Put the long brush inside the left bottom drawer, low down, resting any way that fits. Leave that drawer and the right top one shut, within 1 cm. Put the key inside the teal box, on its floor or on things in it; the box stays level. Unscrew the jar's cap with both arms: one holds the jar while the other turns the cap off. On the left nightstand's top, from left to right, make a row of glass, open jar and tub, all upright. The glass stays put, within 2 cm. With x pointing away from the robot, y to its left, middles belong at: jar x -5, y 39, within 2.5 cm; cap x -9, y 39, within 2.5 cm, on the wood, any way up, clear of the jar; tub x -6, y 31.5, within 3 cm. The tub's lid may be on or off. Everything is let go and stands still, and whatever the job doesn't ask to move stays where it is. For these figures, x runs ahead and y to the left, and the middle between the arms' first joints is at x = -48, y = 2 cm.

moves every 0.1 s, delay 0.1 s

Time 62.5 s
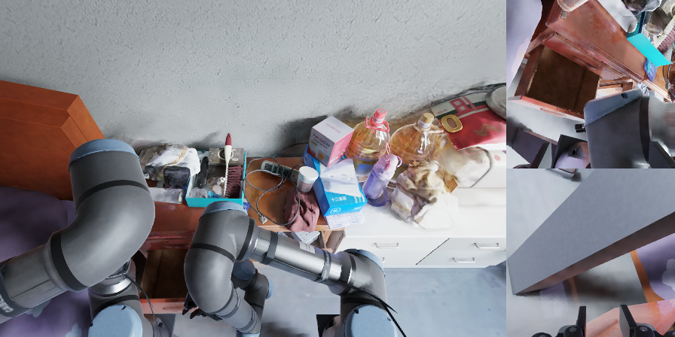C550 R432776304429562467430434527034 L364667299550576542575438524087

R475459547506505496500
R475449556507506495500
R477438564508507494500
R481429569509508493500
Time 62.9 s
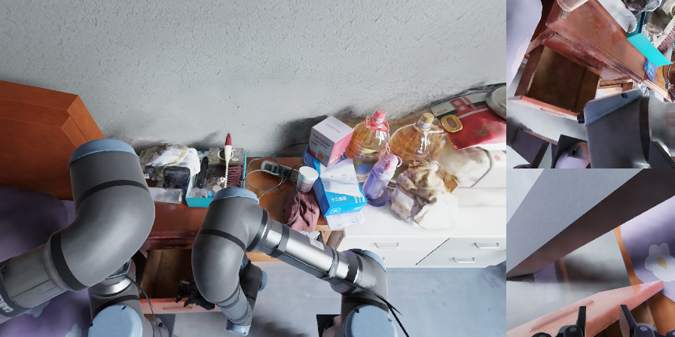C550 R426767314430566473429435527034 L364667299550576542575438524087

R488420573509508492500
R497412575510508492500
R508406575510508491500
R519402572510508491500
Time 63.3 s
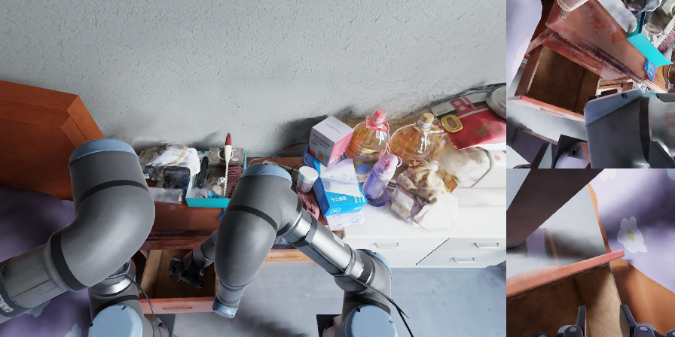C550 R422749331432572483427437527034 L364667299550576542575438524087

R530401568509508490500
R539401561509507490500
R547405554508507490500
R552410546508506490500
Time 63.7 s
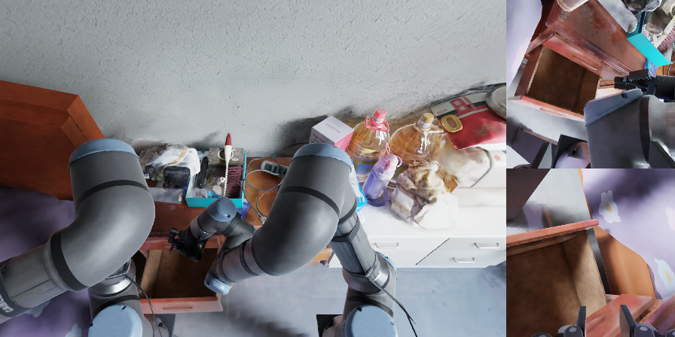C550 R427726347437578493424441526034 L364667299550576542575438524087

R555417538507506491500
R554426531506505492500
R550437524505504493500
R542450518504503494500
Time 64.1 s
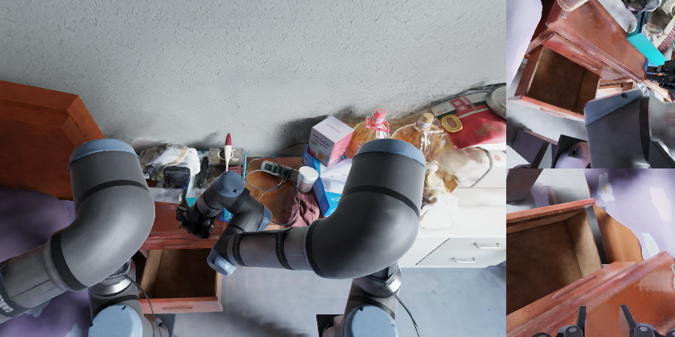C550 R439706358443582501421445527034 L364667299550576542575438524087

R532464512503502496500
R521477507502501497500
R512486504
R506493502
